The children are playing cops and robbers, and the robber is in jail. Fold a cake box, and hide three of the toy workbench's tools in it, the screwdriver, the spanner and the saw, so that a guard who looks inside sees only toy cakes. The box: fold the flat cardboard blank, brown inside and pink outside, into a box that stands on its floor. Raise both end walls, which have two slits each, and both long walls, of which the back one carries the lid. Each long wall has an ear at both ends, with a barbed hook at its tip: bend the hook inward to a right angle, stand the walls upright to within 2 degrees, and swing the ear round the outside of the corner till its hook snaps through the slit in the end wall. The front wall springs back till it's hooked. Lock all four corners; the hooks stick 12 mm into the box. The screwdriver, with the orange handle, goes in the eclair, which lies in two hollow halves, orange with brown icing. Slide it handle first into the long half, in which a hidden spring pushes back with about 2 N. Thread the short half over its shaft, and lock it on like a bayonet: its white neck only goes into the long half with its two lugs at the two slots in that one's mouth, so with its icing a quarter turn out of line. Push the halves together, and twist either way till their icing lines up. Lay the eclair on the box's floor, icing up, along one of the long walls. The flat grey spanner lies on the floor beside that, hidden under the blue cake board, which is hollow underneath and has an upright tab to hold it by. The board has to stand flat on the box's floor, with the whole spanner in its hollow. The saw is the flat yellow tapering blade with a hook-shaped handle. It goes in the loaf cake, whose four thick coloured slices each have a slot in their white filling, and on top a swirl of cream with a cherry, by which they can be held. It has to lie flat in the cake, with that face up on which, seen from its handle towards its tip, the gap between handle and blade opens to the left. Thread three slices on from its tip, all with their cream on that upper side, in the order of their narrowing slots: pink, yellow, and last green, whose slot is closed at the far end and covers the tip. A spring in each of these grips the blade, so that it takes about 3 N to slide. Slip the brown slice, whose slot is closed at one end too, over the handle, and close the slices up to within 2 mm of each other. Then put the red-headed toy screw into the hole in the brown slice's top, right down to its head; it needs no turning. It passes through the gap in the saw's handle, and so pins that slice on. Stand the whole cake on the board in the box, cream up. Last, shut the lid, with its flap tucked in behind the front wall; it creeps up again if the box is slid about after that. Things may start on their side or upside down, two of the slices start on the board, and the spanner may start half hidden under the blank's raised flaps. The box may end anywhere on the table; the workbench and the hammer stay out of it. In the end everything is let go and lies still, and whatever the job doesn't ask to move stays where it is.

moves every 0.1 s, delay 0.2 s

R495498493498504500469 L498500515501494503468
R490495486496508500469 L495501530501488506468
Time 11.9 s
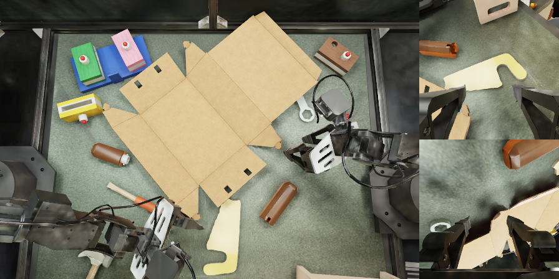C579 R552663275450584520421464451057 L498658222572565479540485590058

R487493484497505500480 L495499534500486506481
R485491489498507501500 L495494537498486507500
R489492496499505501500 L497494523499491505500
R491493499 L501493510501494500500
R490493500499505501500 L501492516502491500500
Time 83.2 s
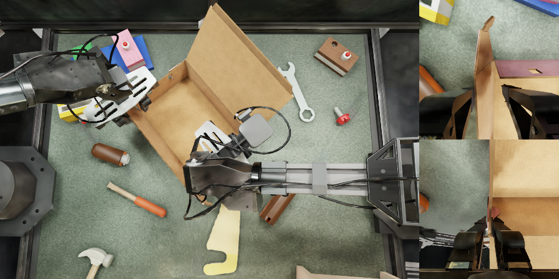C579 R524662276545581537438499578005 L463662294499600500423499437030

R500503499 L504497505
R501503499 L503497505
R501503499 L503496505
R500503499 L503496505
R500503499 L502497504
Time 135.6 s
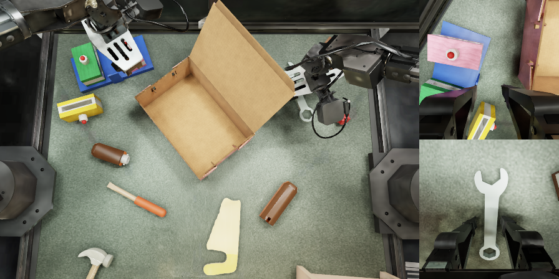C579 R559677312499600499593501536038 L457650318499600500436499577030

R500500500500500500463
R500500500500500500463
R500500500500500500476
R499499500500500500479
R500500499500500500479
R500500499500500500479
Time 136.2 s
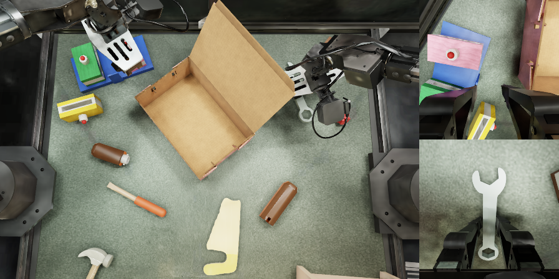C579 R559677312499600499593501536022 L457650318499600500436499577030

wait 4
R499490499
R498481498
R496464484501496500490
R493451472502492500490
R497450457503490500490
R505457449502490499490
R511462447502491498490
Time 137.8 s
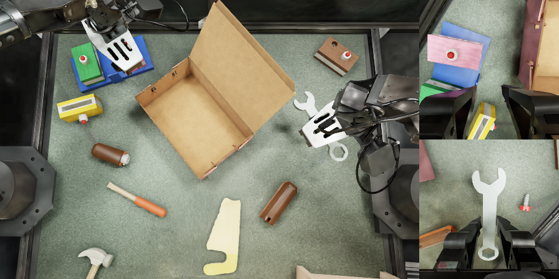C579 R563650282503600501586497551022 L457650318499600500436499577030

R502480469501495498490
R499475462501496498490
R485476463501497498490
R471479471
R470486481501500500490
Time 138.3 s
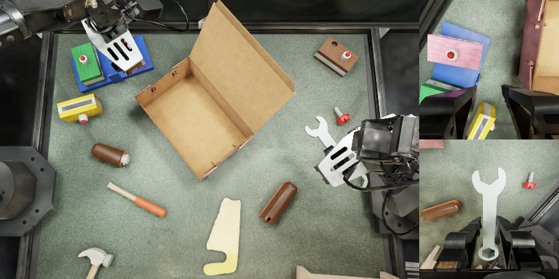C579 R566641266506600503583493556022 L457650318499600500436499577030

R466491486
R460495487501499499490
R457496487
R456496488
R455496490
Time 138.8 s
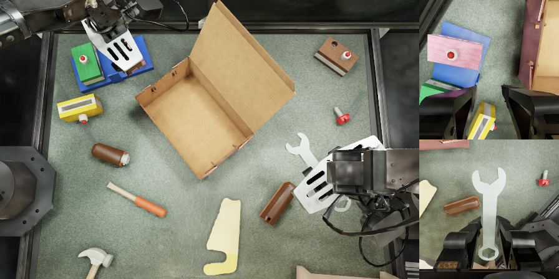C579 R551637257508600504582491556022 L457650318499600500436499577030

R456497492
R456499497501500500490
R454499501501501500490
R454499505
R458501514
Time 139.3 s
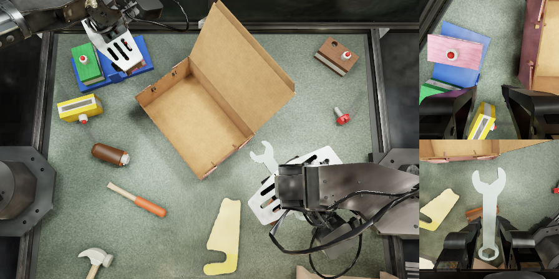C579 R536637255509599505582490556022 L457650318499600500436499577030

R461503523500501501490
R463503530
R472501525
R476502526
R476504530501498501490
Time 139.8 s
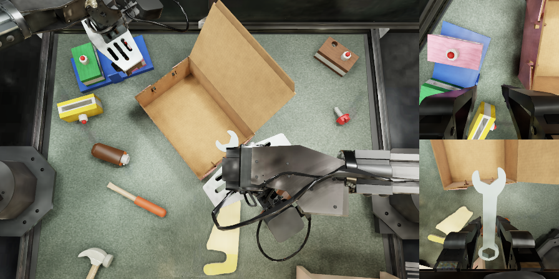C579 R521640262510599505583489554022 L457650318499600500436499577030

R475506536
R475506539501499501490
R474507538501498501490
R476506534501497502490
R476506534501497502490
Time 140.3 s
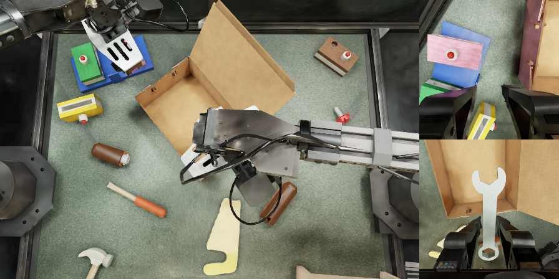C579 R511645276512599505582487556022 L457650318499600500436499577030

R475505535501497502490
R476504533501497501490
R477510530501498501490
R477516527501497502490
R482511519501498502490
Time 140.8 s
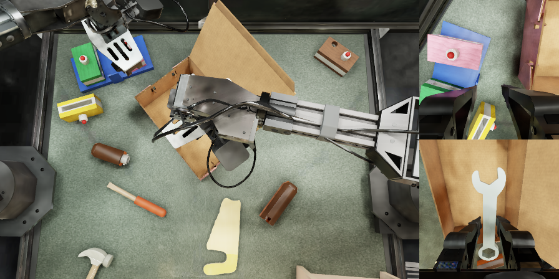C579 R502651289513599506579486560022 L457650318499600500436499577030

R489515511502499503490
R493521506501499503490
R495527504
R497526504
R498514503
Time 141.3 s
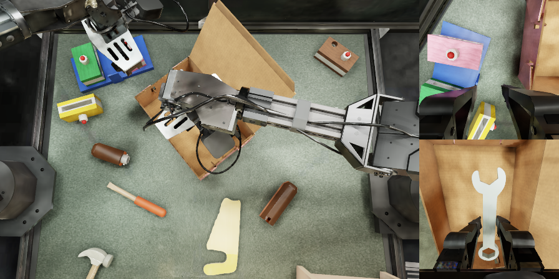C579 R498662293511599506578487561022 L457650318499600500436499577030

R499512503
R498511504
R498512504
R498507503
R498504504
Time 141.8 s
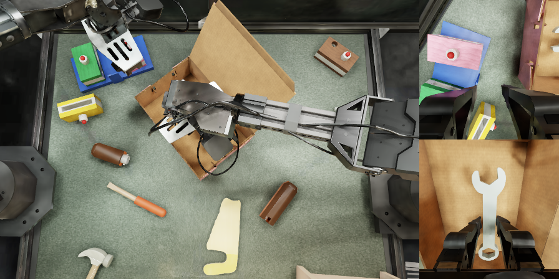C579 R497670292511599506578487562022 L457650318499600500436499577030

R498503504
R499501504
R498501504
R498503504
R498501504
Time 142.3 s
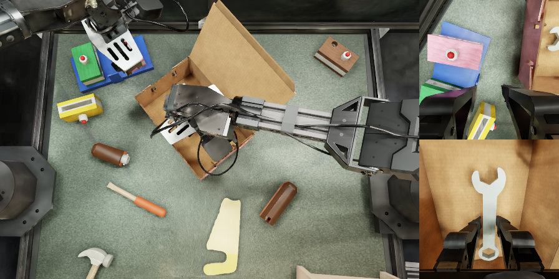C579 R497673292511599506578487562022 L457650318499600500436499577030

R498501504
R498502504
R499501504
R499499504
R498497505
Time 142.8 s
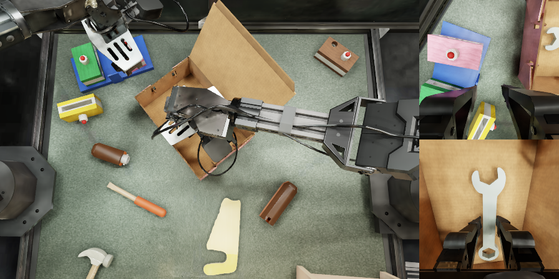C579 R497676292511599506578487562022 L457650318499600500436499577030

R499497505
R499496504
R499497505
R499497504
R499497503
R499497503
R499497503
R499497503
R499497503
R499497503
R499497502
R498498499
R497498495
R497498494
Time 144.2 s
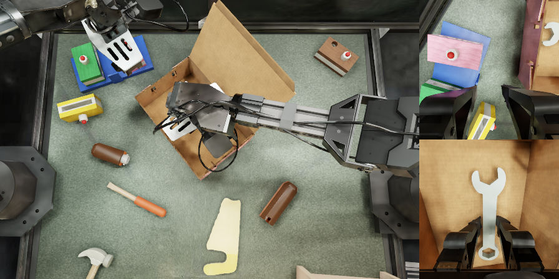C579 R498676295511599507579487561022 L457650318499600500436499577030

R498499495
R498499495
R498499496
R499499498
hold
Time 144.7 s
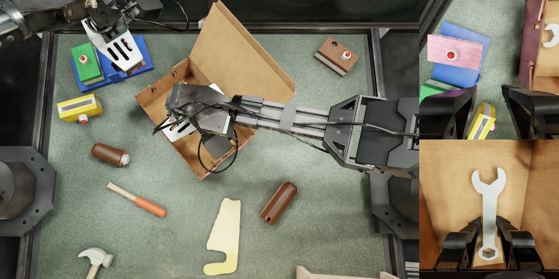C579 R498676294511599507578487561022 L457650318499600500436499577030

hold
hold
R500499500500500500535 L500498485501506497500
R500499501500500500535 L501495471501513494500
R500499501501500500529 L502493470501514493500
R500500500500500500510 L502493465501515493500
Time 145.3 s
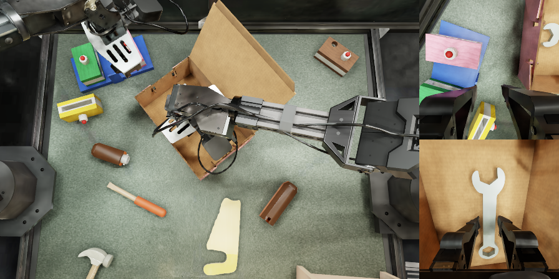C579 R497675294511599507578487561047 L457650315501600501441500580030

L500495462501516492500
L500497466500514493500
R500489500 L500500465500515493500
R500478499 L499502462501516493500
R500477501 L499502467501514494500
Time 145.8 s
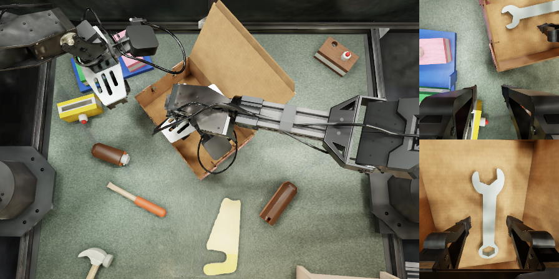C579 R497675294511599507578487561056 L458648302511599501458504591030

R499468501 L500504468500513494500
R499460501 L498507467500514494500
R500457501 L498509466500514494500
R504456497499503501500 L498511464500515493500
R508457493498506501500 L497514463499515493500
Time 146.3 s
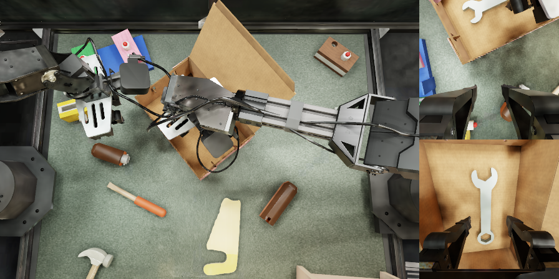C579 R498664294512599507578487561056 L457650289521598499479506598030

R508464493498507502500 L497513468499513494500
R513476487496510502500 L496516467500513494500
R518487482494515502500 L496519463500515493500
R517495484494512501500 L496516470500512494500
R519498483494513501500 L495517469499512494500
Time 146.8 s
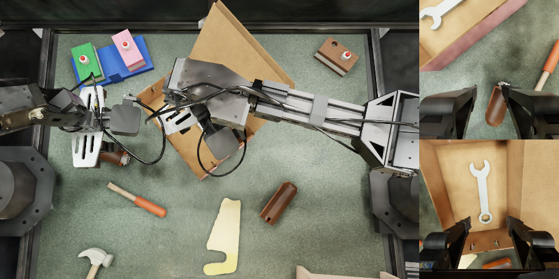C579 R501650290510600502585491552056 L457654275530595494502506600030

R523498481493516501500 L495519466500514493500
R519498485494513501500 L496516471499512495500
R519499485494513501500 L495517469499512495500
R522500483493515501500 L494520466499513494500
R519501486494513501500 L495517469500512495500
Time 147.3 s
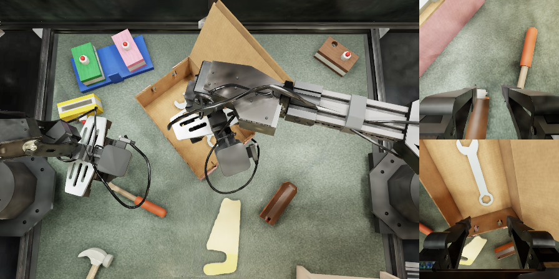C579 R509648281506599490594498533056 L456661261539591487524504597030

R521500485493514501500 L495518469500512495500
R524501481492517501500 L493522466500513494500
R519501485494513500500 L493519473499510497500
R520503484493514500500 L493512486498503500500
R524504480492517500500 L494509495
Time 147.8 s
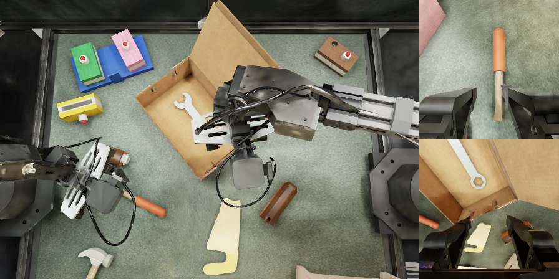C579 R516646273500598481599503514056 L456666249546586480543498590030

R527506476491521501500 L494507498
R529508475490521501500 L494507498499500503500
R528512474490521501500 L494507498500500503500
R528515474490521501500 L493507498500500503500
R528520474489521501500 L495505498
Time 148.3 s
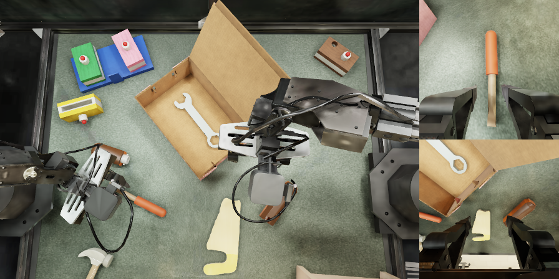C579 R526646263490595472599506487056 L456667247547586479544498590030

R528525474489521501500 L496504498
R520521483492515499500
R518523485493513499500
R518527485493514499500
R518529484493514499500
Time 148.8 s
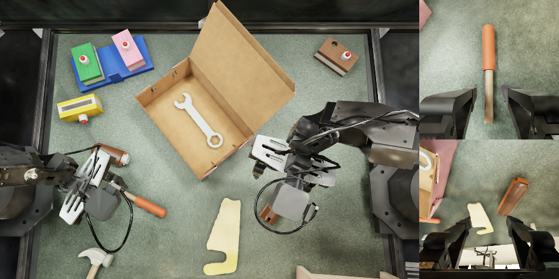C579 R536651253478591464592507461056 L455669246545587479545499590030

R513522489495509498500
R512519490496507497500
R512519489495508497500
R512520489496508498500
R511519491496507498500
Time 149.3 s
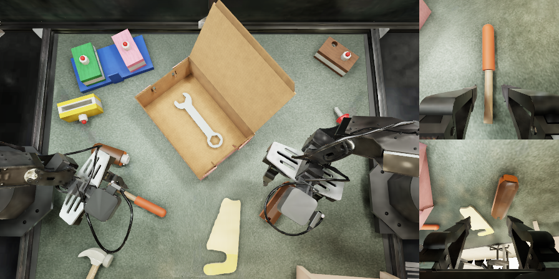C579 R540657249471588462585506447056 L454669246545587479544499590030

R510516492496505498500
R509515493497504497500
R509515494497504497500
R509515494497504497500
R510515494497504497500
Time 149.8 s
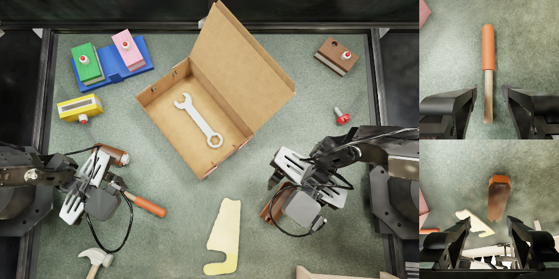C579 R543661246466586462580505440056 L454669246545587479544499590030

R509513495498502497500
R507511496498501497500
R506510497498501497500
R506510497498501497500
R506509498499500497500
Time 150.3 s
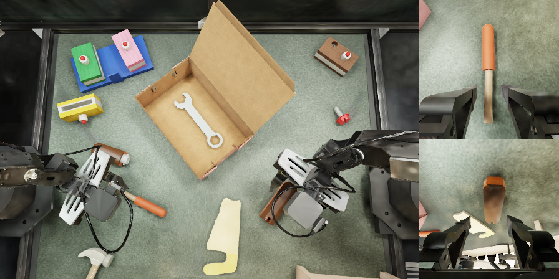C579 R544663245464585461578504438056 L454669246545587479544499590030

R506510498499500496500
R504508499499500497500
R504507499
R503505499
R501502500
